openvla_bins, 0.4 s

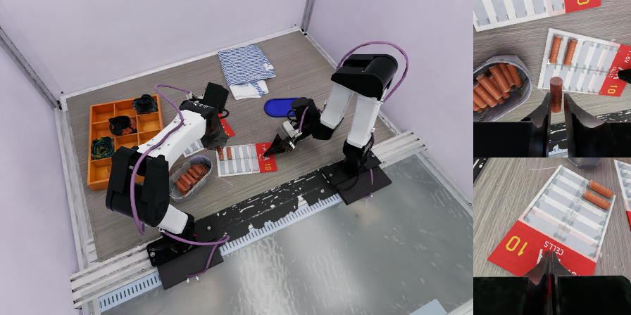R 106 -11 999, -85 53 -1, -53 -83 20, 0. L -63 -41 906, 0 8 100, 93 -37 3, 13. Camera 873, 0 -51 -86

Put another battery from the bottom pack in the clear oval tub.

128 128 128 128 128 128 0 91 152 113 126 111 95 0
